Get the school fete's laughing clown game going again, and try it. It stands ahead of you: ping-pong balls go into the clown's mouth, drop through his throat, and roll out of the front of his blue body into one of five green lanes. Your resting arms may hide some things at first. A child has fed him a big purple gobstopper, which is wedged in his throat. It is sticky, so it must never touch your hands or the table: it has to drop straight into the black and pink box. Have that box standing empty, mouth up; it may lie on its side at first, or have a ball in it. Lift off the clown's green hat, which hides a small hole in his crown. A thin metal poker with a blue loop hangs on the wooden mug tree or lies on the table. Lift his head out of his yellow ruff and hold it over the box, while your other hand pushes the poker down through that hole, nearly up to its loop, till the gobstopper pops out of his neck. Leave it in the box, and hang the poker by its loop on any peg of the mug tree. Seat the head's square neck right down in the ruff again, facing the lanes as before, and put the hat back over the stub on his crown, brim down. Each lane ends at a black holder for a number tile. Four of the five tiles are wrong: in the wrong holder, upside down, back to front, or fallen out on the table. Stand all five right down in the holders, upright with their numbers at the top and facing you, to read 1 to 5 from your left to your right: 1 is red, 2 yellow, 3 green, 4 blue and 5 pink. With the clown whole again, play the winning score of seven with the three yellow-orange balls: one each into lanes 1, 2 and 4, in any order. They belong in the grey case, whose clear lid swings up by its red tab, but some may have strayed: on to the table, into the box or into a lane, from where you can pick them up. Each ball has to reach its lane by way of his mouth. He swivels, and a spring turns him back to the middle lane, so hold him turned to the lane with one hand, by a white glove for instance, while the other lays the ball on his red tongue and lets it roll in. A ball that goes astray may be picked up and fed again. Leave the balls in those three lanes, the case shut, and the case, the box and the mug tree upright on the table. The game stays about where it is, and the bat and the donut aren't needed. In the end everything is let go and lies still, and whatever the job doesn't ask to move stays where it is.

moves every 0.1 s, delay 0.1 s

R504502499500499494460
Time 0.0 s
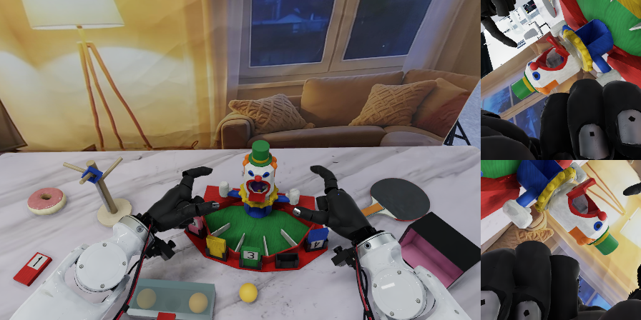C544 R532637355412532536461497408094e581615229 L480634354599507514485520597095e410615240

R508504498501498487460
R514506496502497479460
R517509495502496474477
R519510494502496472493
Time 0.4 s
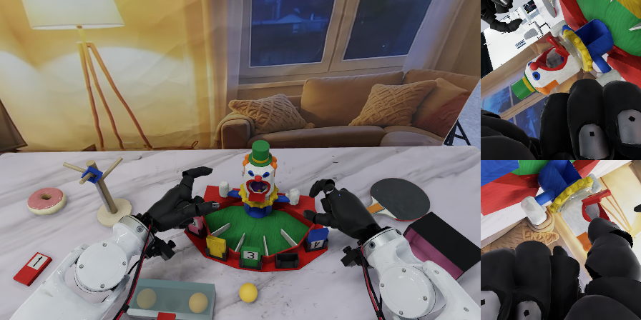C544 R537640354423555534466510407028e587612229 L480634354599507514485520597095e410615240

R518509494502496471500
R518509494502495470500
R518509494502495470500
R518508494502495471500
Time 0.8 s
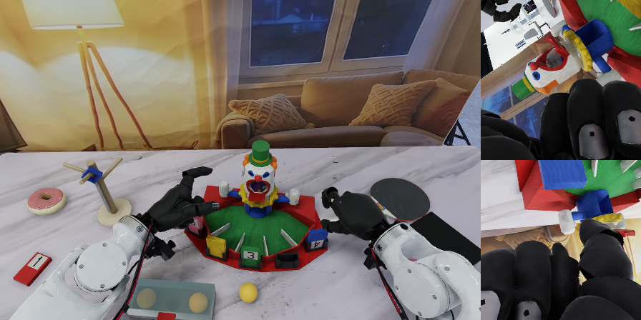C544 R546645351453582532479525405028e596606230 L480634354599507514485520597095e410615240

R517508494502495471500
R518509495502496471500
R517508495502496471500
R517508495502495471500
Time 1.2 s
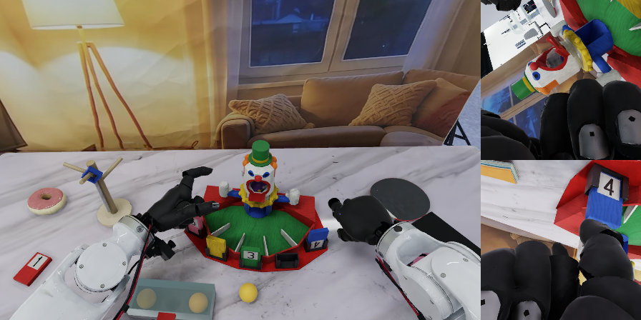C544 R554649349490594533498533405028e602600232 L480634354599507514485520597095e410615240

R516508495502495471500
R517509494502495471500
R516510494502495471500
R517510494502496471500
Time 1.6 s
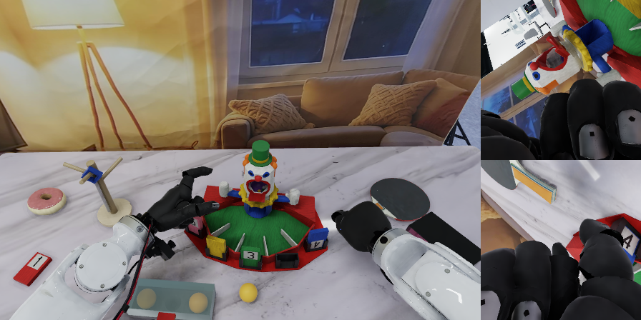C544 R562653347529589536519532407028e605596234 L480634354599507514485520597095e410615240

R516510495502496472500
R516511495502495471500
R518512494501496471500
R518513493501496471500
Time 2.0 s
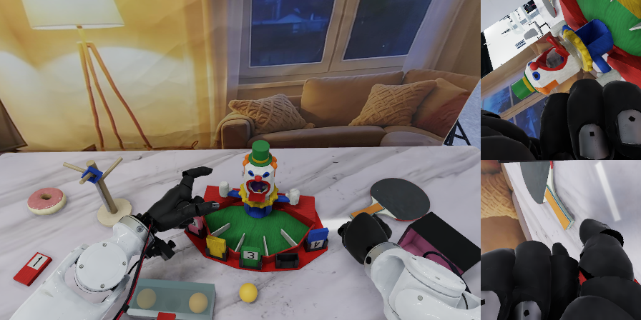C544 R570656345561567542537523410028e606596236 L480634354599507514485520597095e410615240

R517512494501496471500
R517513494501496472500
R517513495501496473500
R514512495501497478500
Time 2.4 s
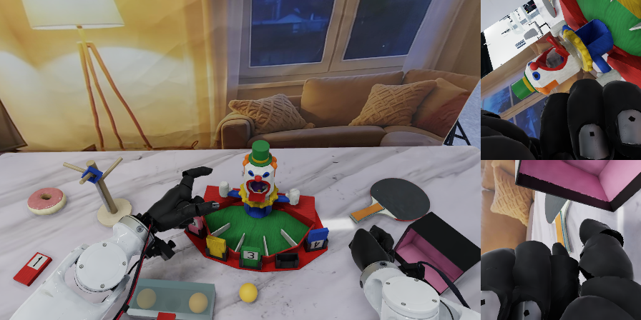C544 R578660343581535548549507413028e604597238 L480634354599507514485520597095e410615240

R510510496501498483500
R505505498500499491500
R502502499
hold
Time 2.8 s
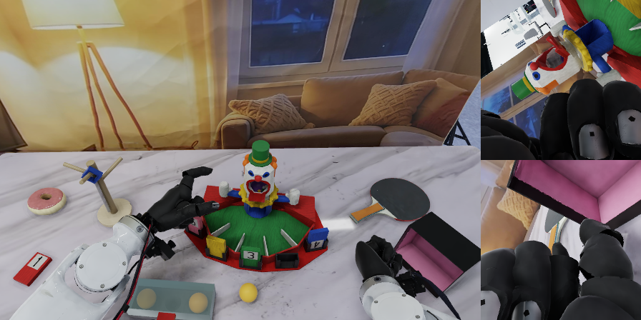C544 R580663342584522550551500414028e603598239 L480634354599507514485520597095e410615240

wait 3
R507501505
R513503509
R520503512
R522503513
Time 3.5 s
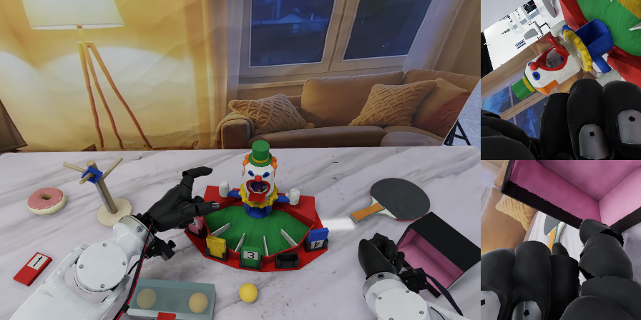C544 R584664345584523550551500414028e603598240 L480634354599507514485520597095e410615240

R519500511
R515498509
R508498505
R504499502
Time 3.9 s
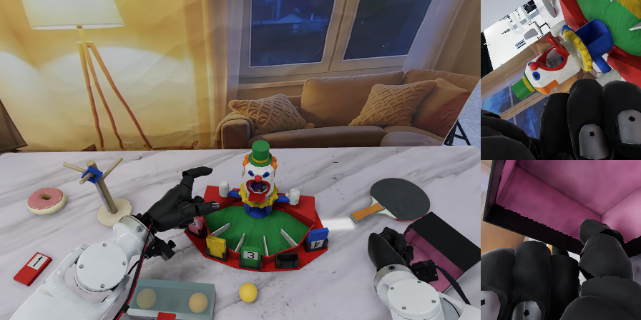C544 R590664348584522550551500414028e604597241 L480634354599507514485520597095e410615240

hold
hold
R500501500500499500472
R500500500500499500472
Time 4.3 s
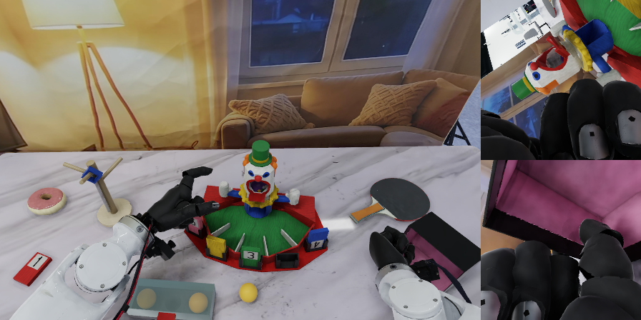C544 R590664348584522550551500414004e604597241 L480634354599507514485520597095e410615240

hold
hold
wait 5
R499497500497502505500
R498494500494504510500
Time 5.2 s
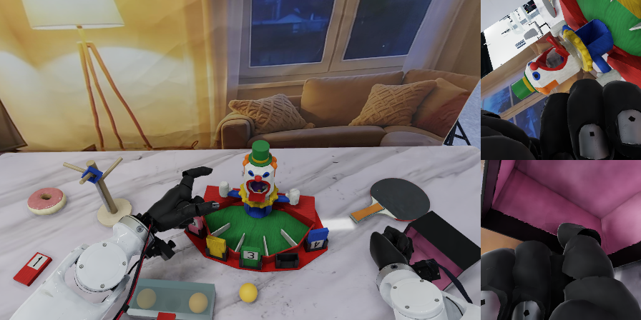C544 R590664348584525549550499414000e605596241 L480634354599507514485520597095e410615240

R497488501493506515500
R496486501492507519500
R496486502492506520500
R497487502492507520500
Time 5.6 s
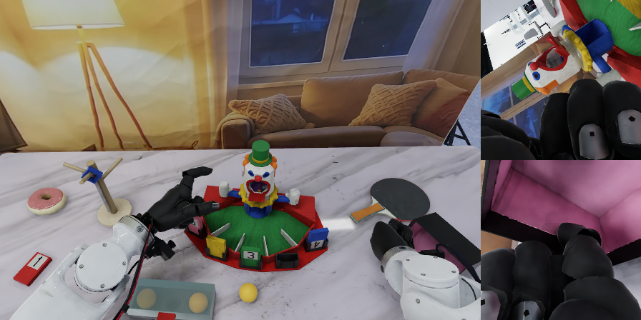C544 R588660348577552536542500409000e608592240 L480634354599507514485520597095e410615240

R499488502492507519500
R499489503493507520500
R501491503494508520500
R502492503495508520500
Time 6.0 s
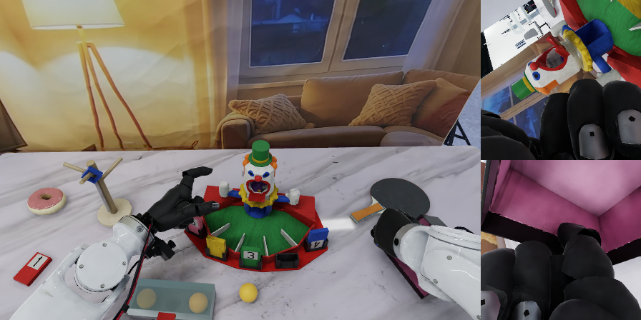C544 R587657347560577521532500405000e610589240 L480634354599507514485520597095e410615240

R504495503495508520500
R505497502495508520500
R505499501495508521500
R506501500496508521500
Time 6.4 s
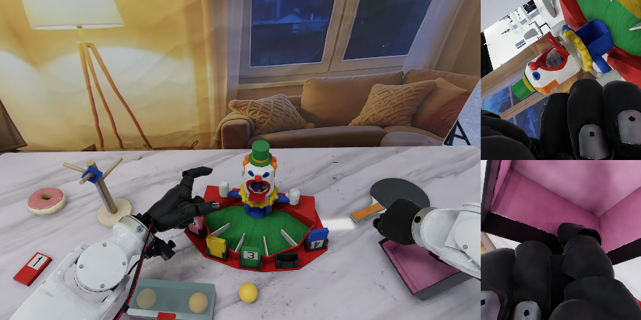C544 R587656348531595508521501402000e610589240 L480634354599507514485520597095e410615240

R507503500496508520500
R507505499496508520500
R506506500498508520500
R506508499498508520500
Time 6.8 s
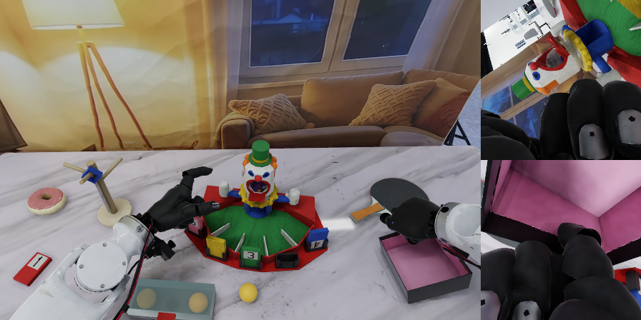C544 R588657348506600502511502401000e610589239 L480634354599507514485520597095e410615240

R505509498498506517500
R505508499499505513500
R504508499499505512500
R503508498499505512500
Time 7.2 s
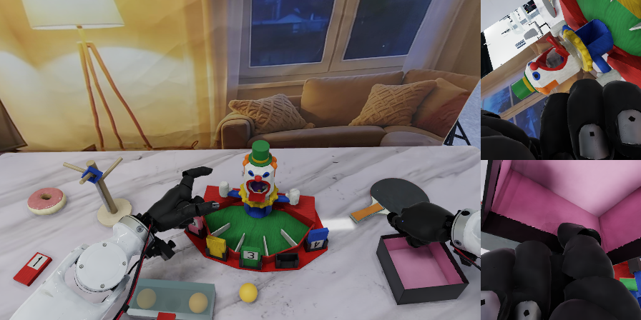C544 R589660347484599501504501400000e609591239 L480634354599507514485520597095e410615240

R502505499499503507500
R501502499
hold
hold
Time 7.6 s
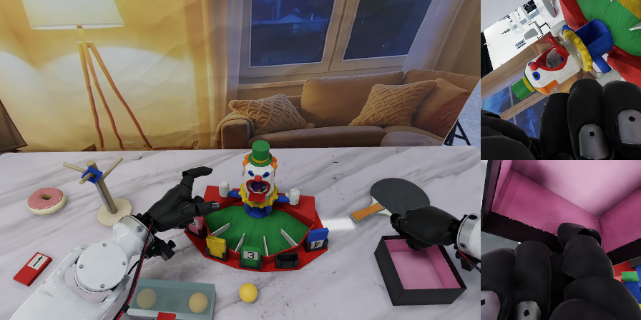C544 R590661347478598501501501400000e608592239 L480634354599507514485520597095e410614240

R500501500500500500540 L489494501498498500460
R500501500500500500540 L479488502497496499460
R500500500500500500539 L463479503495494498476
R500500500500500500522 L453475503493492498492
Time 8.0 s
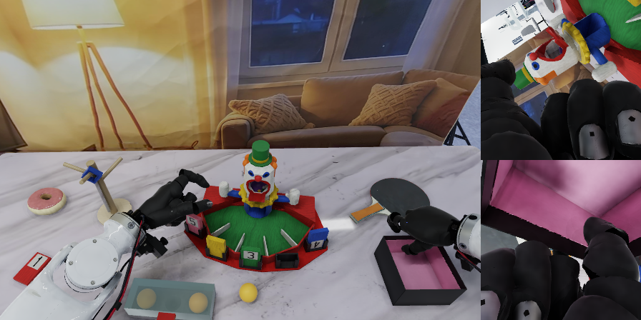C544 R590661347478598501501501400046e608592239 L472629355598505519481525595049e406613238

R498489500500500500509 L445470505493490499500
R496477500 L444469504493490498500
R494461508 L442472504492489498500
R491453514 L441476505490488498500
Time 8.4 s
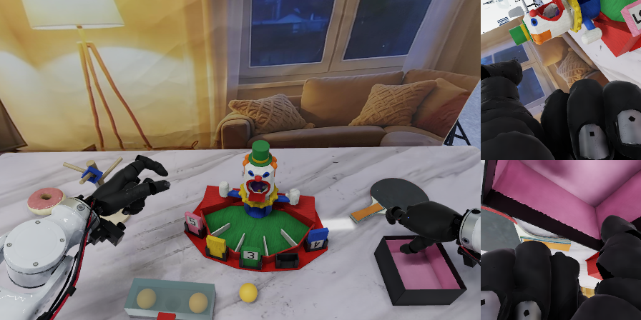C544 R588654347478598499501499400054e609590239 L449618357594505533468538587045e398608233

R479450525 L439483507487485497500
R469452531502500498500 L438489509486482496500
R455458530 L438494509485481496500
R447463526 L437496510484480496500
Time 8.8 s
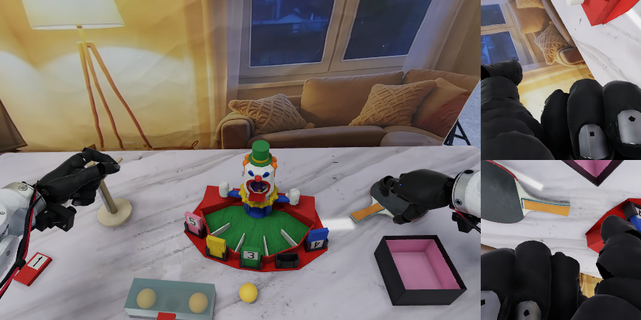C544 R578636357480598500500500400054e608590246 L425614360584510553452557566045e393605232

R443466523501499500500 L441500511483479496500
R443466523 L444505513483479495500
R443467522502499499500 L462519513484480495500
R443468521 L477532513484479495500
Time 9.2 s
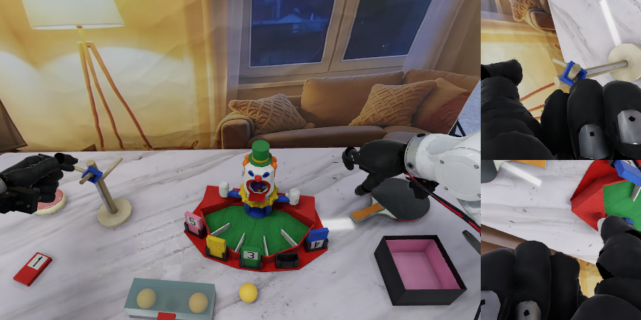C544 R556625366481598500499499400054e600593258 L402618364565522573440573532045e394605237

R440471519 L493533510487485495500
R439472518 L499525509491489496500e503499514
R439476515500499499500 L499513505496494498500
R439478514 L498505501
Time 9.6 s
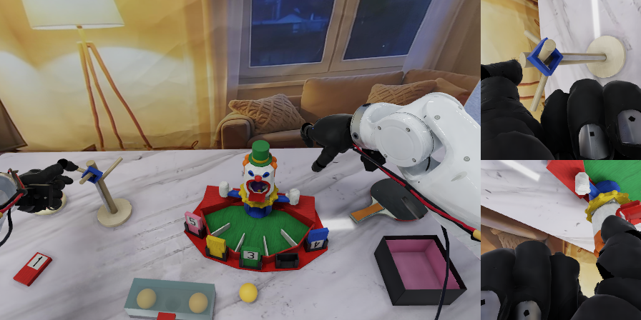C544 R533615373482598500499500400054e587595271 L400629367554529579441580511045e398607244

R440480513
R442481512
R455485510 Le491493499
R466488507 Le489491498
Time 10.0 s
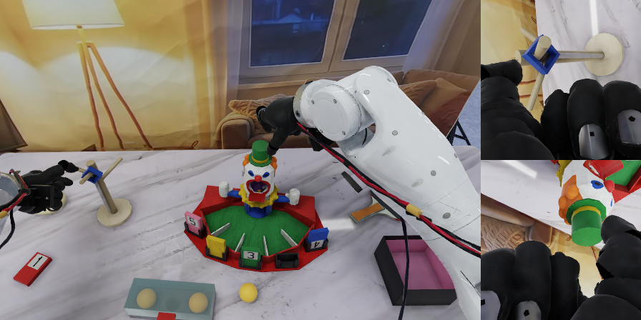C544 R510608377482598500500500400054e575593282 L401629368554528579442581511045e397606244

R484495504 L498501499
R494498501
hold
hold
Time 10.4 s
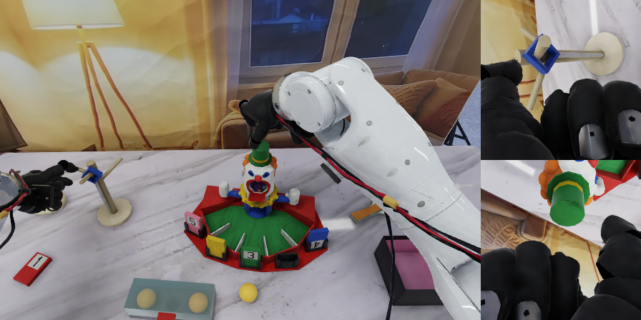C544 R506607378482598500500500400055e570591285 L400629368554529579441580511045e395604244

hold
hold
hold
hold
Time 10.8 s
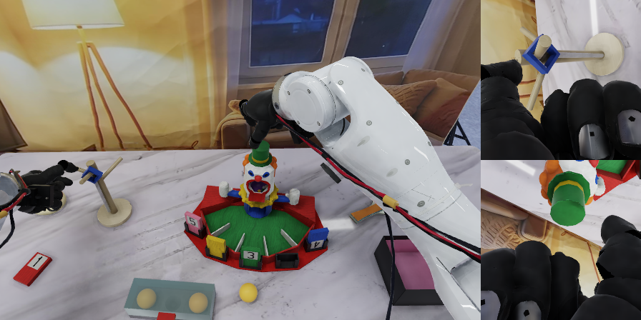C544 R506607378482598500500500400055e570591285 L400629367554529579441580511045e394604243

hold
R502508501
R504517501
R506525499
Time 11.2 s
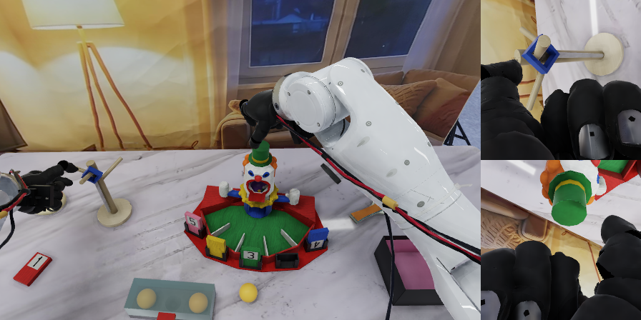C544 R507609379482598501500501400055e571592284 L400629367554529579441580511045e394604243

R507528499
R506523499
R504519499
R502510499
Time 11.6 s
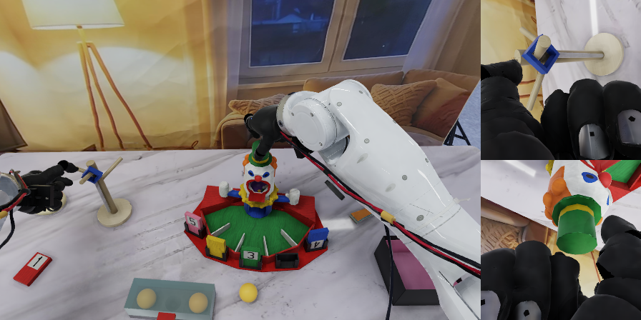C544 R509617379482598500500500400055e572595282 L400629367554529579441580511045e394604243

R501505499
hold
hold
hold
R500501499500500500470
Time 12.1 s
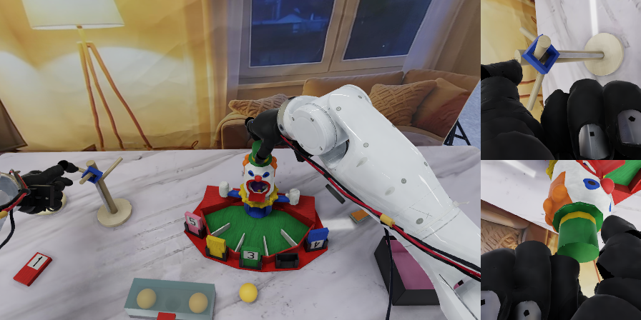C544 R509618379482598500500500400055e572595281 L400629367554529579441580511045e394604243

R500501499500500500470
R500501500500500500490
hold
hold
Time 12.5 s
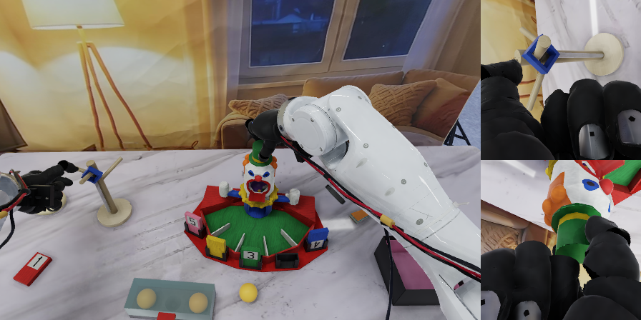C544 R509618379482598500500500400035e573595281 L400629367554529579441580511045e394604243

hold
R500500500500500500506
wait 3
R503490500
R505480500
R526481494
R544487488
R552497471
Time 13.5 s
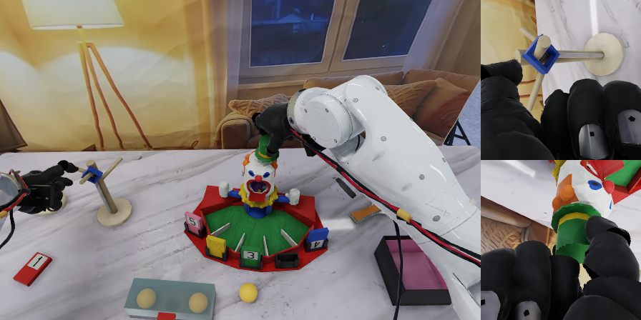C544 R521613374482598500500500400035e582595275 L400629367554529579441580511045e394604243

R546499456
R541504449
R539508448
R531526453
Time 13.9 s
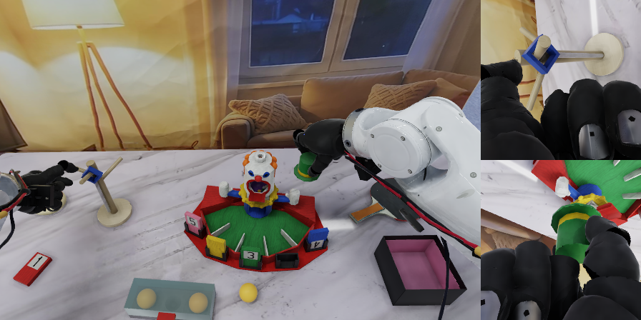C544 R536615357482598500500500400035e595596260 L400629367554529579441580511045e394604243

R524542458
R517556461
R514559464
R512561465
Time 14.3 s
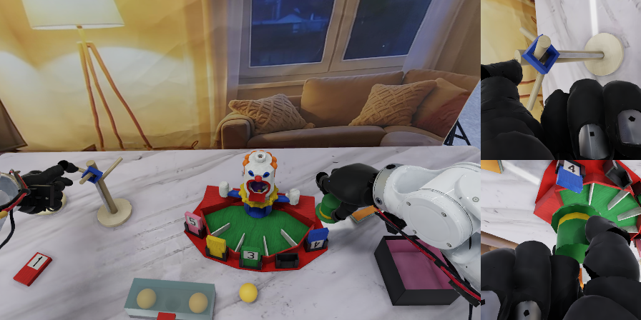C544 R544633344482598502500502400035e605595241 L400629367554529579441580511045e394604243

R512561465
R512561466
R512560467
R508552476
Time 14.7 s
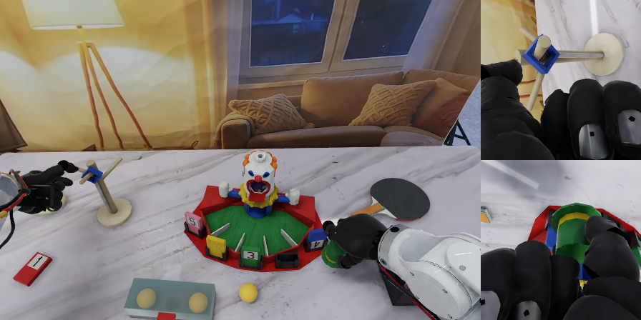C544 R549656332482598502500502400035e606595230 L400629367554529579441580511045e394604243

R505544485
R500528494
R499517498
R498506500
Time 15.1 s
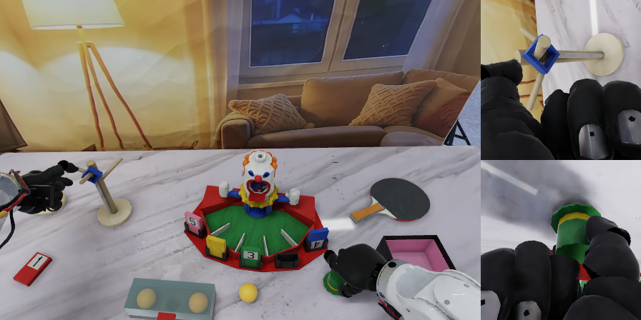C544 R551670327483599500500500400035e605597227 L400629367554529579441580511045e394604243

R499501502
R499499501
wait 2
L506504505
L513508510499500501500
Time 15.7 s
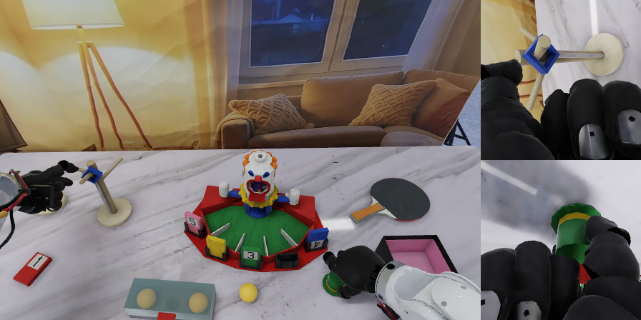C544 R551670328483598500500500400035e604598227 L401630368553529579440580511045e395604244

L518510513
L519510515e505499515
L513509514e500495513
L507509512
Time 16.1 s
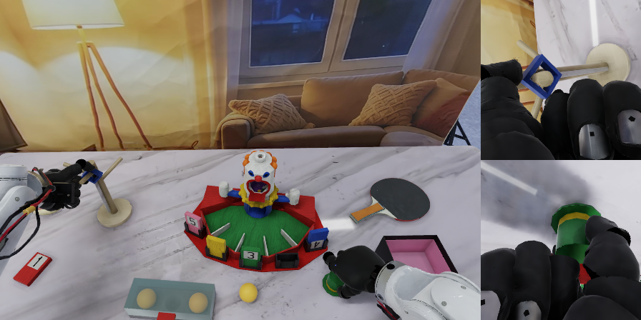C544 R550670328483598500500500400035e604598227 L408634373554530579440580510045e397605249

L501504508
L501501503
hold
hold
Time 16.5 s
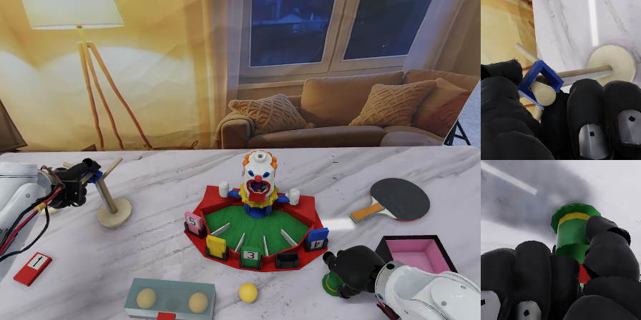C544 R550670328482598500500500400035e604598227 L408635375553530579440579510045e397604251

L500500501500500501473
L500500501500500501473
L502501500500500500482
L501502499500500500484
